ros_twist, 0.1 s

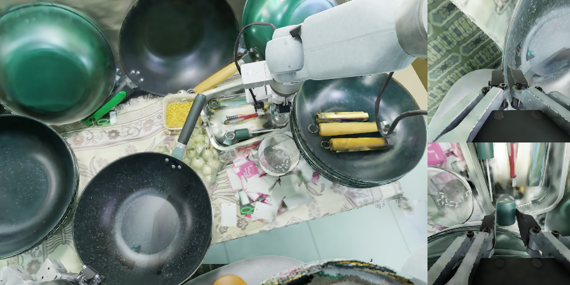R 485 -259 112, 11 -12 -99, 97 -22 13, 28. L 236 265 82, 15 -17 -97, 58 -78 23, 7. Camera 140 34 939, 35 -12 -93, -33 -94 0

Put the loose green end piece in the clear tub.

right_twist: {linear: {x: -0.281, y: 0.082, z: -0.030}, angular: {x: -0.10, y: 0.41, z: 0.75}}
right_gripper: {position: 0.000}
left_twist: {linear: {x: 0.000, y: 0.000, z: 0.000}, angular: {x: 0.00, y: 0.00, z: 0.00}}
left_gripper: {position: 0.000}
